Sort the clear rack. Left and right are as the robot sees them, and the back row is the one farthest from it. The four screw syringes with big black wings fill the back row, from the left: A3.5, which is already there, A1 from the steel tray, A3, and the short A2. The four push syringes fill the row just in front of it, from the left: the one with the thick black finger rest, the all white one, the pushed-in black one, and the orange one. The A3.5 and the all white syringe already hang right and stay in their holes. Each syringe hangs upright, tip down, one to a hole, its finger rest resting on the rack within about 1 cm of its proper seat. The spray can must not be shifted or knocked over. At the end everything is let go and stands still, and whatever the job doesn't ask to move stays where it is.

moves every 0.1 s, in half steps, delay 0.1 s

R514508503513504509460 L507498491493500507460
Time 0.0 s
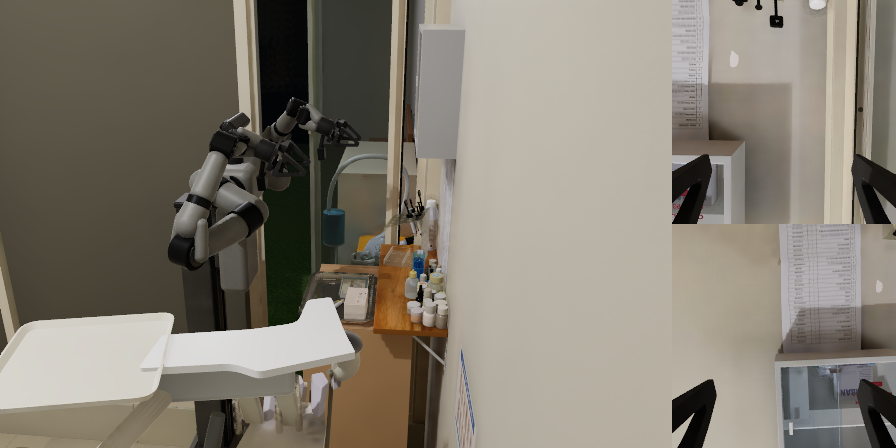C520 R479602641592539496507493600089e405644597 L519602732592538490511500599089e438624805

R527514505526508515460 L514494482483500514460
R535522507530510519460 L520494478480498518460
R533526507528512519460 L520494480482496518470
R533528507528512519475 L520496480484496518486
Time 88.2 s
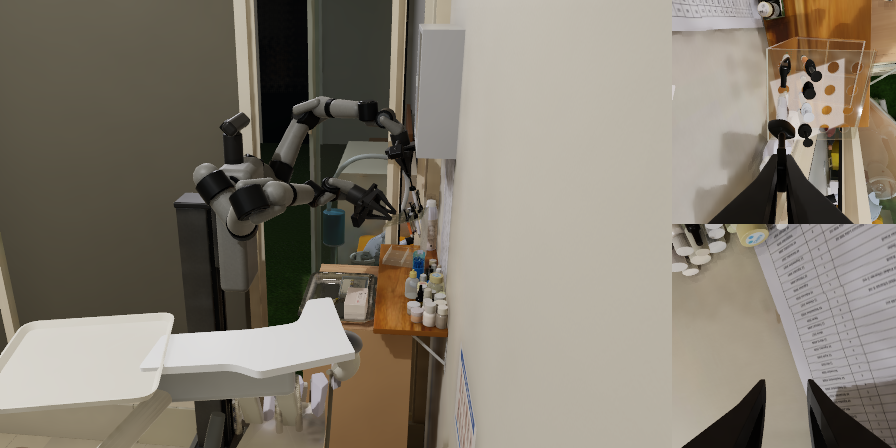C520 R540641654585538463550464578026e445613601 L558627713527596493408528527005e472588769

L499508494
L499506494
L499506494
L499504494
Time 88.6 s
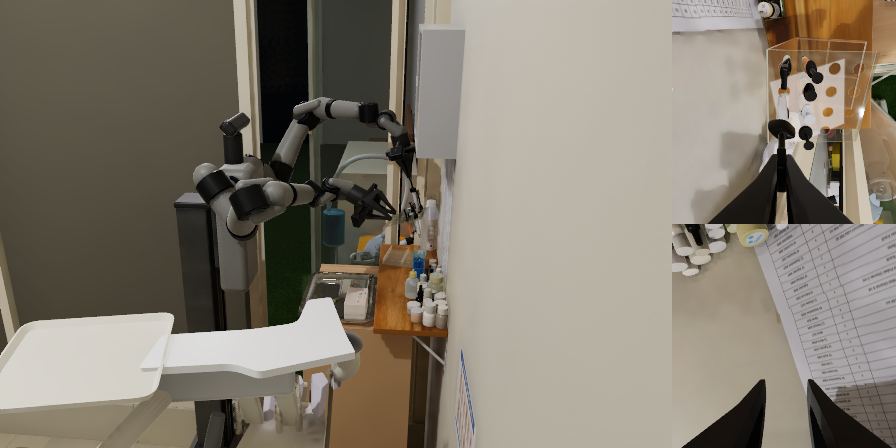C520 R540641654585538463550464578026e445613601 L558628713527596493408528527005e472589769

L498502496
hold
hold
L500504500
L500506500
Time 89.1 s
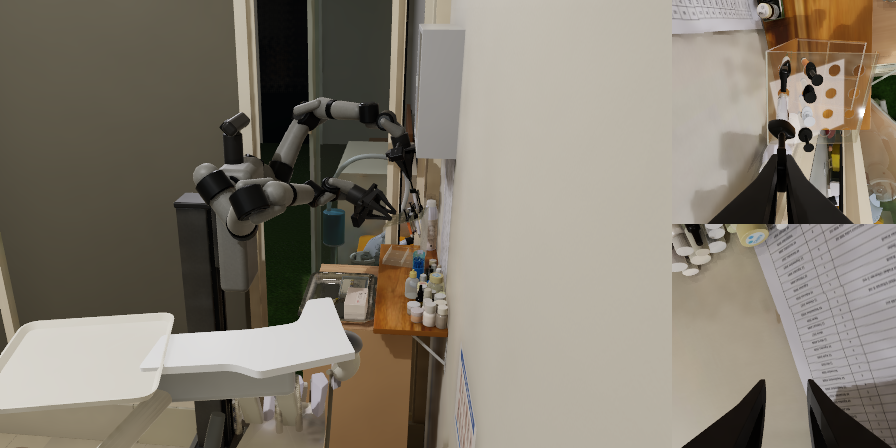C520 R540641654585538463550464578026e445613601 L558629713527596493408528528005e473589769

L500510500
L500514500
L502518500
L502518500
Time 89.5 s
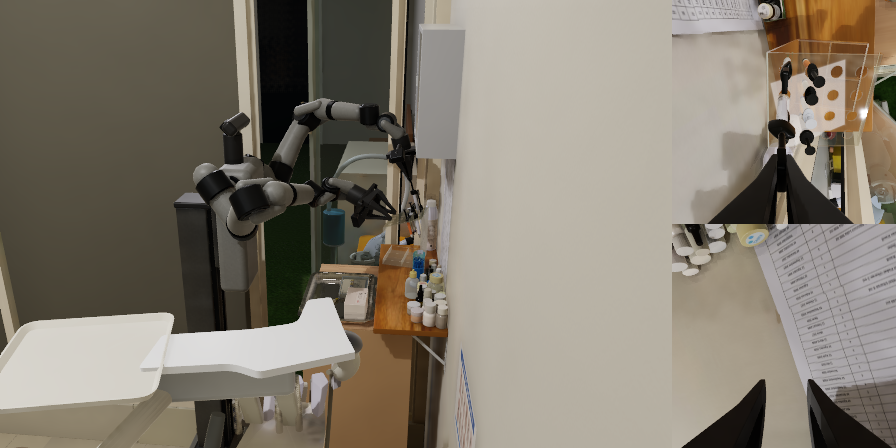C520 R540641654585538463550464578026e445613601 L559630713527596492408528528005e473589769

L502518498
L502514498
L500508498
hold
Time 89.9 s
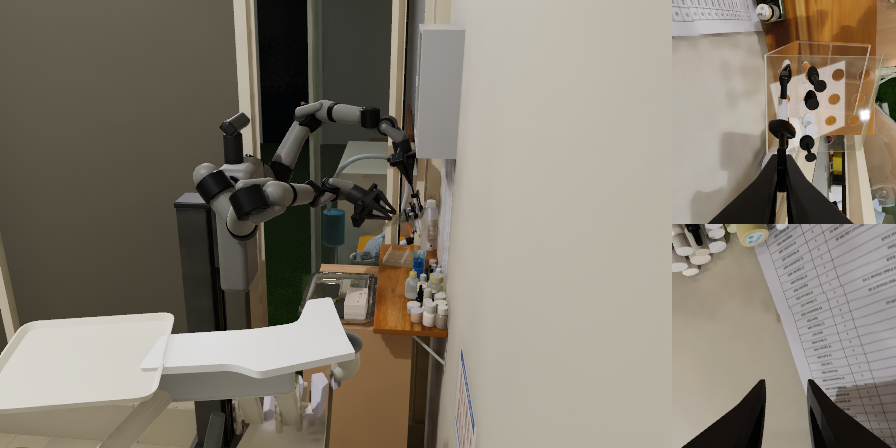C520 R540641654585538463550464578026e445613601 L559633712527596492408528528005e474590769

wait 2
L506520497502500502500
L512536495504500504500
L510532497
L510526499502498504500
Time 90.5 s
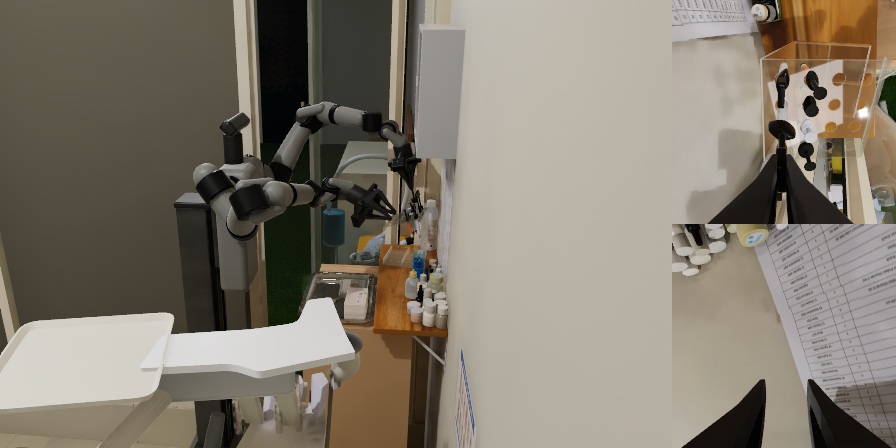C520 R540641654585538463550464578026e445613601 L560637711525597494408526529005e475591768

L512520499
L510524499500500504500
L508522501
L508516501500500504500e512520497
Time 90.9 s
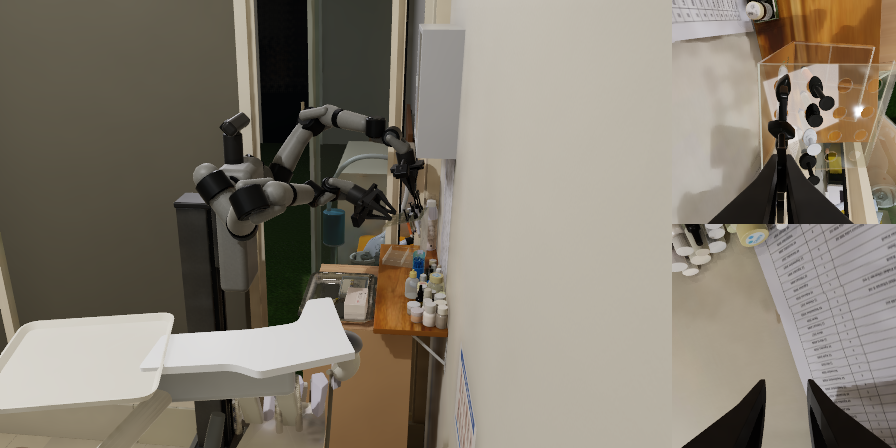C520 R540641654585538463550464578026e445613601 L562642711524597495407524528005e477593766

L508512499e512520497
L504508498
L502508498
L504506498
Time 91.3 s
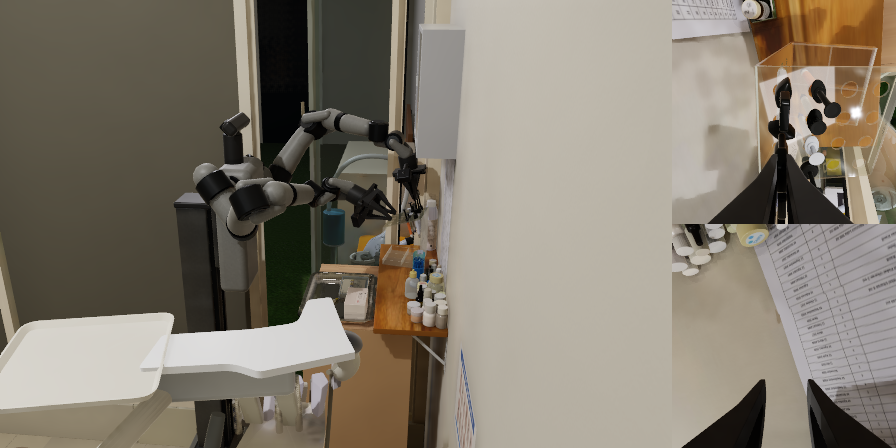C520 R540641654585538463550464578026e445613601 L563646711522597495407522528005e479596766

L504508500502500502500
L504506500502500502516
L502498500500500500516
L502496502500500500511
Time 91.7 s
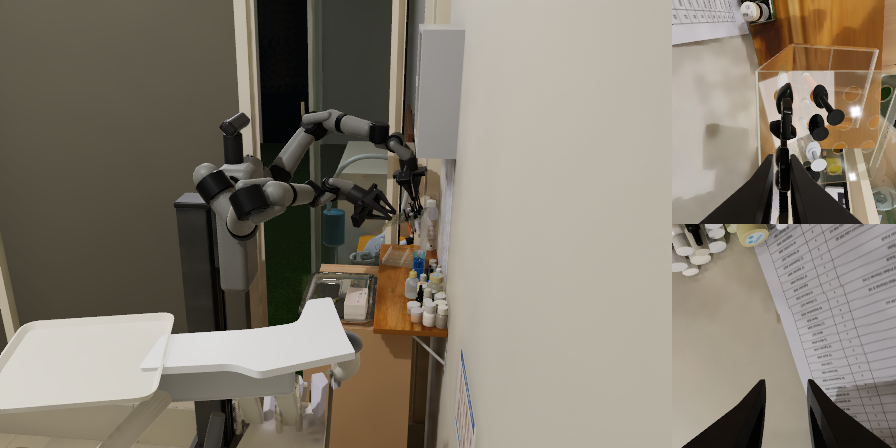C520 R540641654585538463550464578026e445613601 L563647710521598496407522529015e479596765

L502498504
L502496504
L502496502
hold
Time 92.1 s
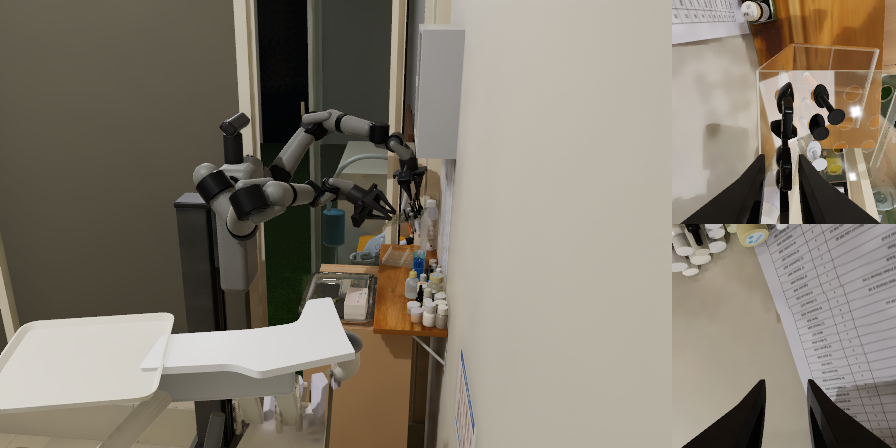C520 R540641654585538463550464578026e445613601 L563647710521598496407522528021e480596765

hold
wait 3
L496484500
L490466501
L475450507500500498529
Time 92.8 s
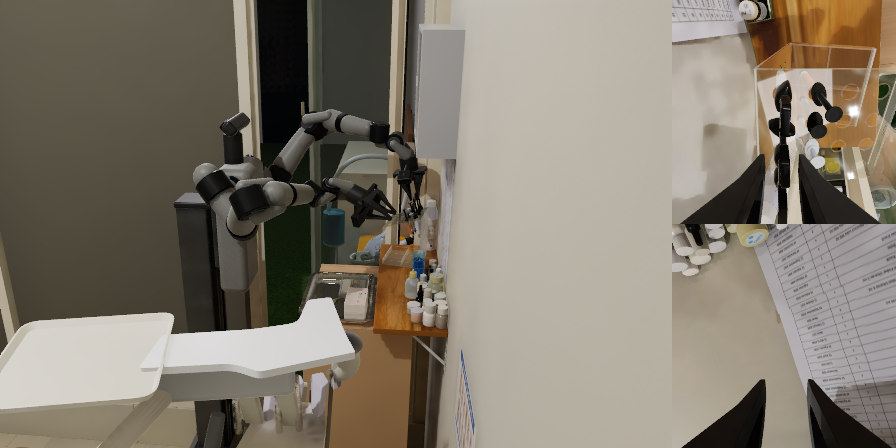C520 R540641654585538463550464578026e445613601 L563646710520598496406520529021e479596765

L461438512498500498529
L457456512498498498516
L467478511
L471492509
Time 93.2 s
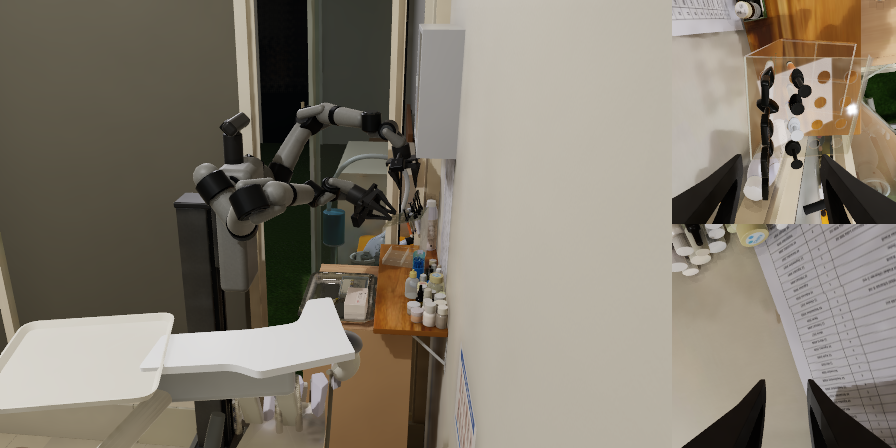C520 R540641654585538463550464578026e445613601 L557637713521598496407521528049e475592769

L477494508
L481490506
L482490504
L482492504
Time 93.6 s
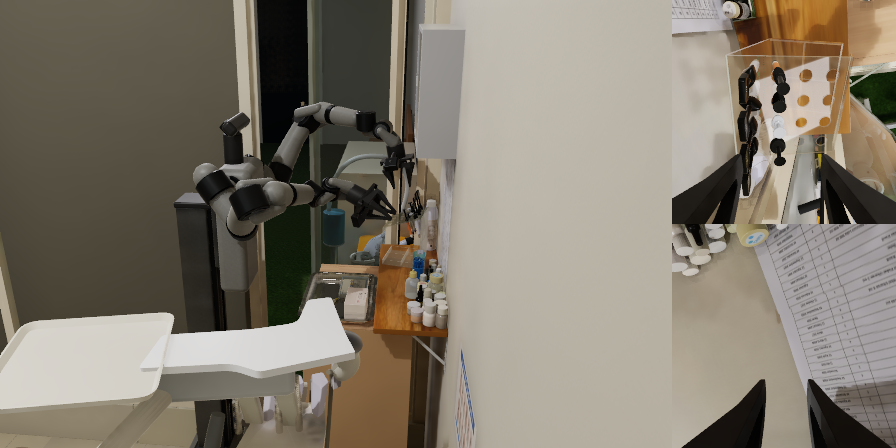C520 R540641654585538463550464578026e445613601 L552637714521598496406521528049e472592772

L482492504
L482492504
L488492503
L494494501
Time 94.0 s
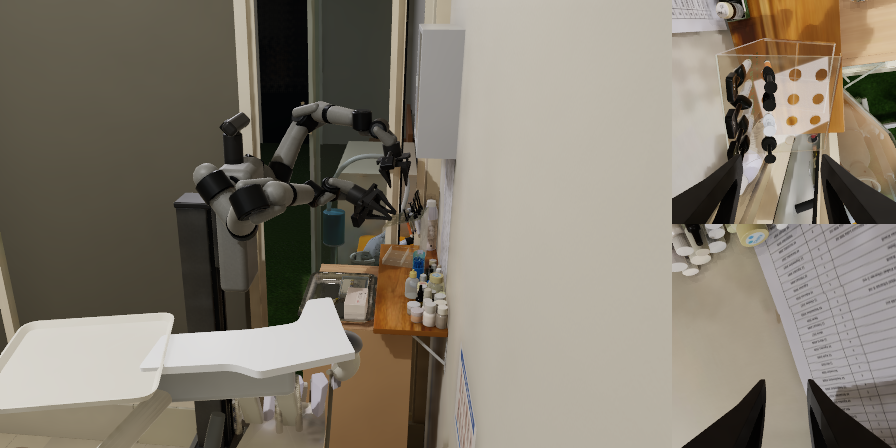C520 R540641654585538463550464578026e445613601 L550637715520598496406521528049e471592774

L496494500
L496496500
L496496500
L496496500
L498496500
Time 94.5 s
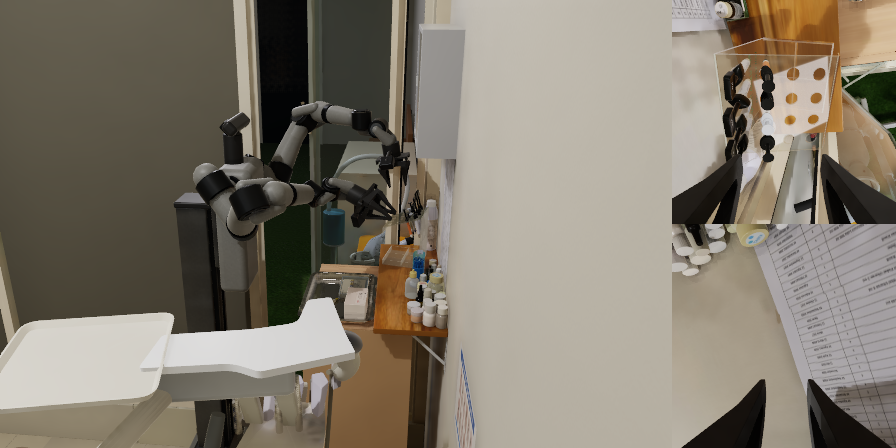C520 R540641654585538463550464578026e445613601 L549636715521598496406521528049e471592775

hold
hold
hold
hold
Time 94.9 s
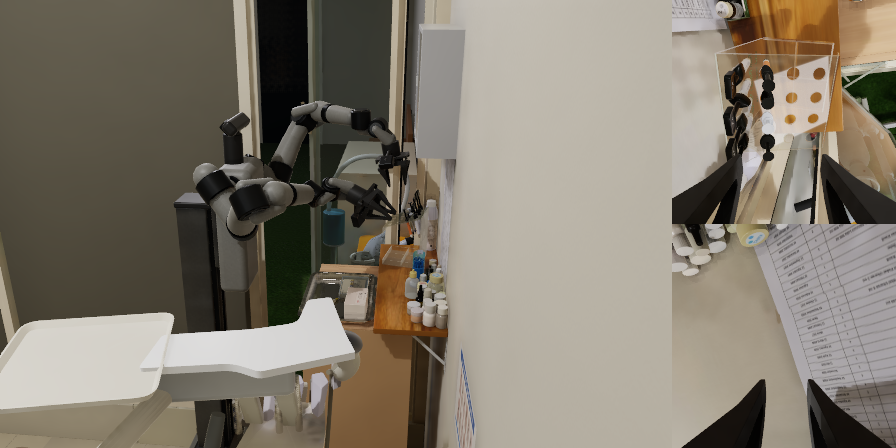C520 R540641654585538463550464578026e445613601 L549636715521598496406521528049e470591775

hold
hold
hold
hold
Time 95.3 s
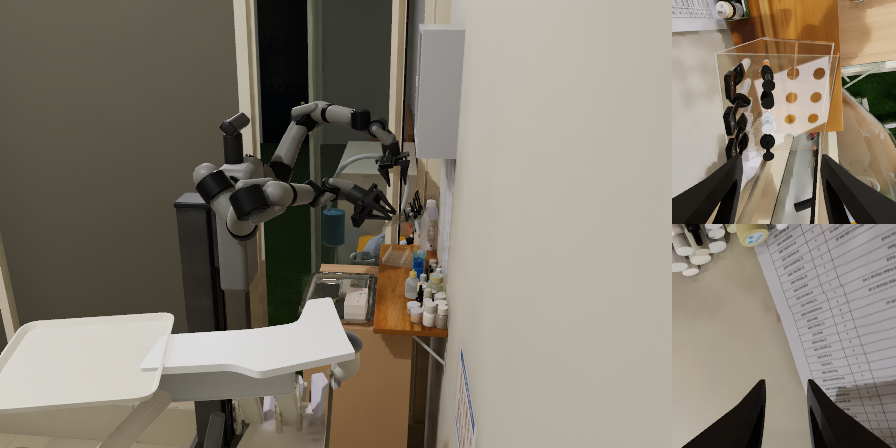C520 R540641654585538463550464578026e445613601 L549636715521598496406521528049e470591775

hold
hold
hold
hold
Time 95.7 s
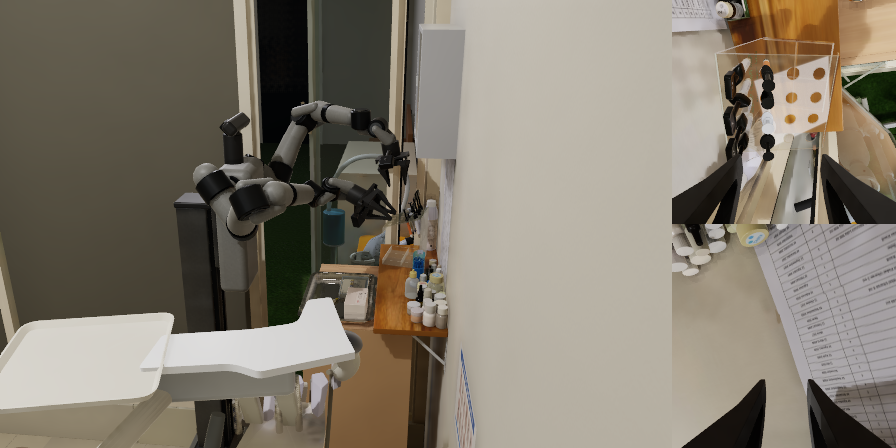C520 R540641654585538463550464578026e445613601 L549636715521598496406521528049e470591775

hold
hold
hold
hold
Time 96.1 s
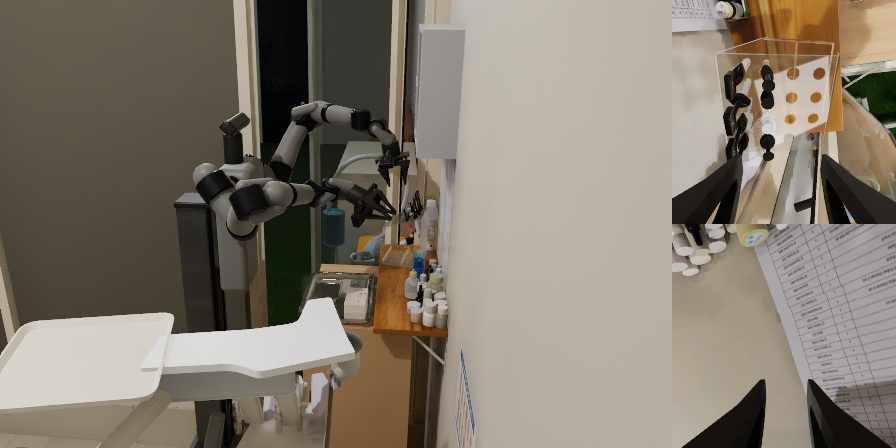C520 R540641654585538463550464578026e445613601 L549636715521598496406521528049e470591775

done
